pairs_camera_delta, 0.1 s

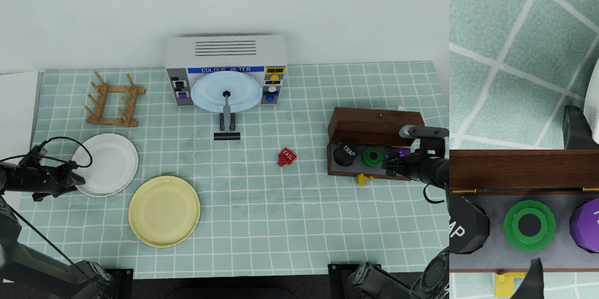R 422 30 788, 6 -9 99, 99 8 -6, 61. L -395 89 882, 37 16 92, 77 -61 -21, 19. Camera 858, -2 -38 -92

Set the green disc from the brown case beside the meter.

R: position x=-3 y=-1 z=+4 rotation rx=-0.6 ry=-0.6 rz=-0.8 grip=+6 | L: position x=-4 y=-1 z=+0 rotation rx=-0.2 ry=-0.8 rz=-0.7 grip=+2
